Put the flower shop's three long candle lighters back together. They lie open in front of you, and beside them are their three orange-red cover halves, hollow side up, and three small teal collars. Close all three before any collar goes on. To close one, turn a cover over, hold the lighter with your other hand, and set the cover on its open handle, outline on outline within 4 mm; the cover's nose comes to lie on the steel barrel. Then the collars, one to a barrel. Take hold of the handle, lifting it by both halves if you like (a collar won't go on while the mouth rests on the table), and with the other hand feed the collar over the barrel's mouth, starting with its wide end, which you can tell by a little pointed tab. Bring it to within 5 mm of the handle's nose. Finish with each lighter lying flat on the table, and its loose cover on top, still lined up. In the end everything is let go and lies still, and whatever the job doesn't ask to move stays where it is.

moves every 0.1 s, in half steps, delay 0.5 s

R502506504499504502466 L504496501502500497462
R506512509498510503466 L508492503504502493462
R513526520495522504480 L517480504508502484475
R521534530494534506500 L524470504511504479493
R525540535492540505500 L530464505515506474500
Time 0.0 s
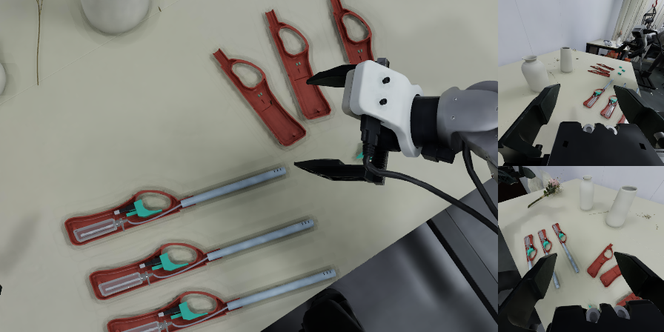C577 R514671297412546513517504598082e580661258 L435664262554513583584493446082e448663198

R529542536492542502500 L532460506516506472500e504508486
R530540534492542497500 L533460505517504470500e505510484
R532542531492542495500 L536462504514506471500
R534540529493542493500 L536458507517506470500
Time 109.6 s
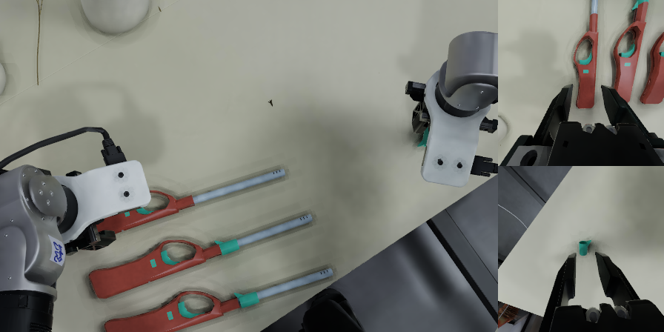C577 R554701303498600494402500518025e573644271 L461699277524597509531501405042e455646228

hold
hold
R500504500 L500504500
R500510500 L500510500
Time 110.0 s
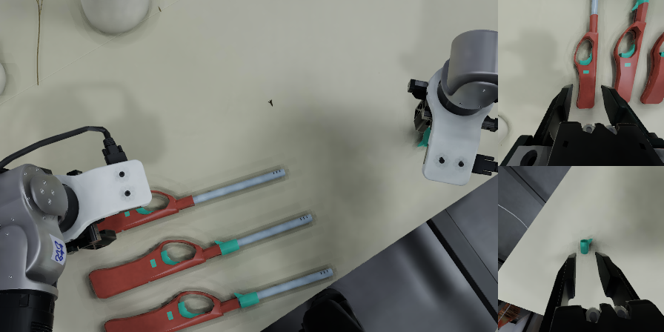C577 R555701303499600494402500519025e573644271 L461699277524597509531501405042e456646228

R500522500 L500522500
R499532497 L498534499499498502500
R499530497 L495536497
R503524499 L494532498
R502514501 L492520497
R503508499 L495512497
R501504498 L495506497
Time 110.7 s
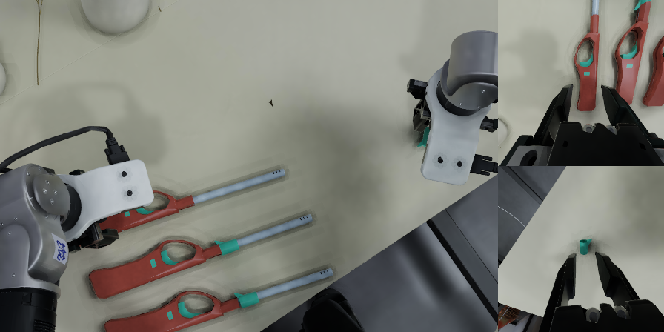C577 R555702304498600494402499520025e573644271 L462701277524597509530501405043e456647228

L495506497
L495506497
L496504495
R501502498499498502480 L498504496499500502474
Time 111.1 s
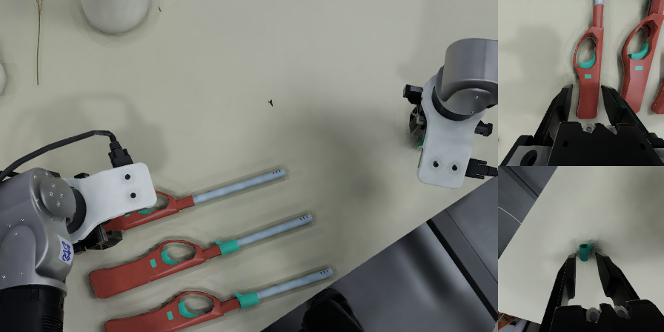C577 R555705304498600494402499520025e572646271 L462705278524597509531501405043e458649229

R500500500499498502480 L497502498499500502474
R500500500499498502491 L497500498499498502484
R500500500500500500493 L498500499499500502488
R500490500500500500493 L498496499500500500488
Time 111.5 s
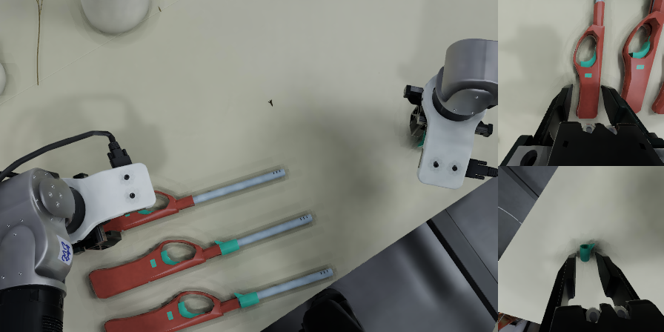C577 R555706303498600494402499520025e572646271 L462705277524597509531501405043e458649229

R500480500500502500493 L498494499500500500488
R486466500498508506490 L500484500
R471458500498516511490 L500476500
R451462499495526518490 L502472501
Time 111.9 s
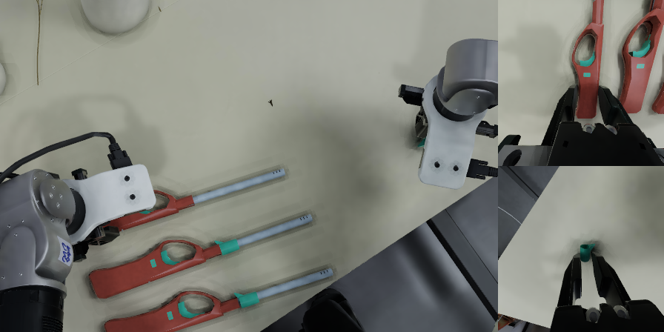C577 R555706303498600494402499519013e572646271 L461705277524597509531501405029e457649229

R440470497495532523490 L503470502
R430480497494536527490 L505476503
R435482498494538527490 L506482506
R432486498494540527490 L507488504502496497490
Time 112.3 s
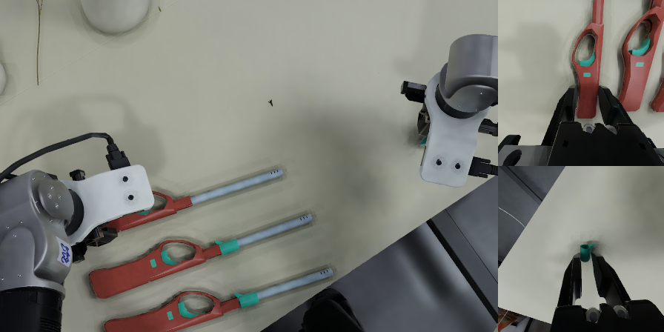C577 R555703303498600494402499521013e572645271 L461705277523597508532501405029e457649228

R431490500494540527490 L506490506502490497490
R430494502494540527490 L507490507502486497490
R431498503494540527490 L505492508504480498490
R431502500494538527490 L506492506504484498490
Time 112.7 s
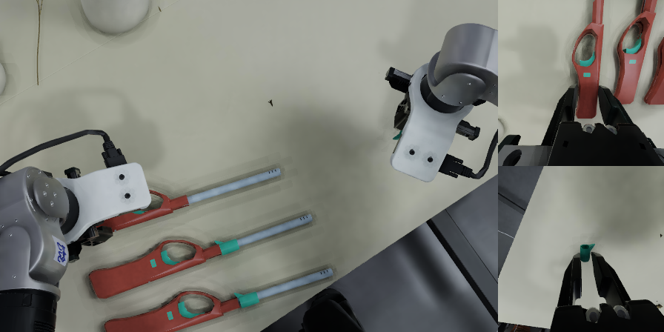C577 R545698303484598492409489539013e574644270 L460701276522597508531501405029e456647228

R432504501494538527490 L506492506502488497490e497488498
R435508501495536526490 L507494504502496497490e499490502
R441510502495534523490 L503496502
R453506503498526518490 L502496501
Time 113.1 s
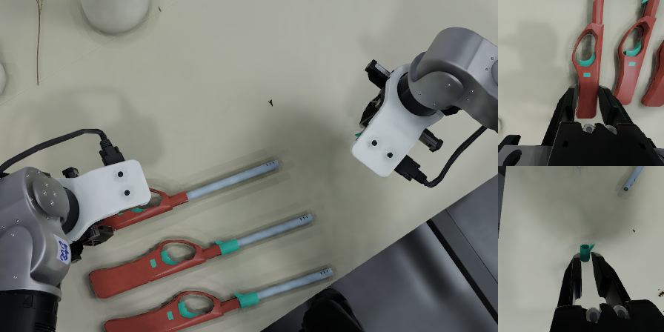C577 R534698302469595494423478560013e575645269 L460701277521597509537500407029e456647228

R463504502498520513490 L503494502
R468502501500514512490 L505494503
R471502500498512511490 L502496504
R476500501499510509490 L501496503
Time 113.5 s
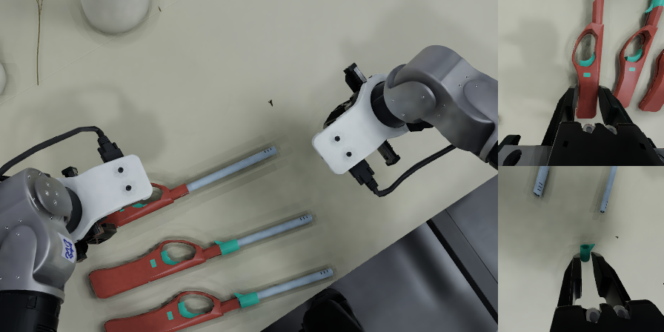C577 R523700302455589499442472576013e574648269 L461700277521597511542501409029e455646227

R477498499499508509490
R481496500500506507490
R482496498501504506490
R481496497
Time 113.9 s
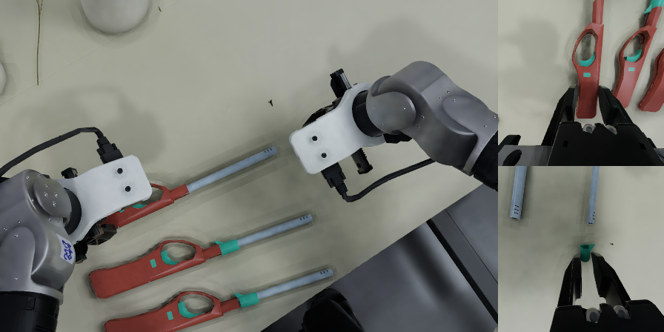C577 R518702302450586503453469583013e573651269 L461700277521597511542501409029e455646227

R481494497
R487494498
R492494502
R492494502
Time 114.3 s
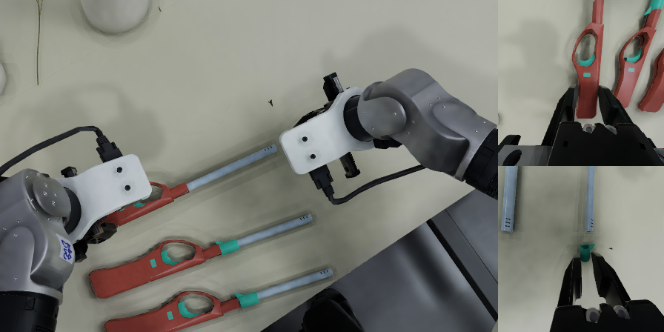C577 R515703302447585505458469585013e572652269 L461700277522597512543501410029e455645227

R492494502
R493494503
R496494502
R496496502
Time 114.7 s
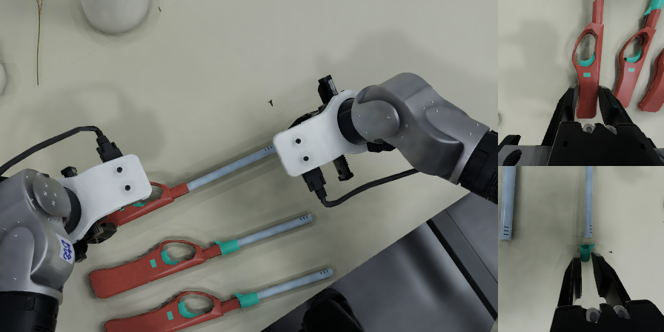C577 R513703301447585505459469586013e572653270 L461700277522597512543502410029e455645227

R497496501
R497496501
hold
hold
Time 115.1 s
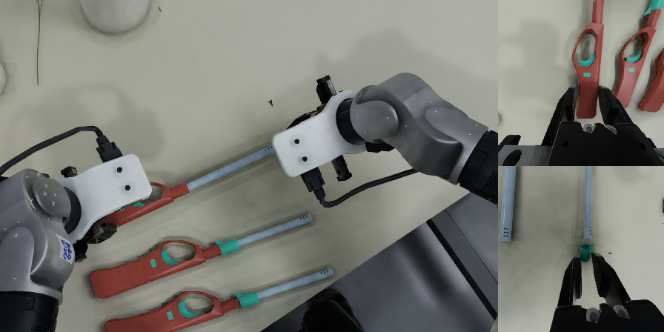C577 R513703301446584505459468586013e571653270 L461700277522597512543502410029e455645227

hold
R499502502501500503490
R497504501502500504490
R496504499
R493506496
R490504493
R490504493
R493500496
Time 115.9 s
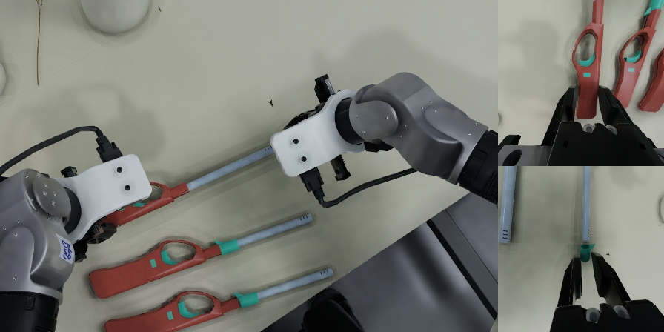C577 R512702301445583506459467585013e571653270 L461700277522597512543502410029e455645227

R496498495
R499494494
R500492493
R501492496499500497490
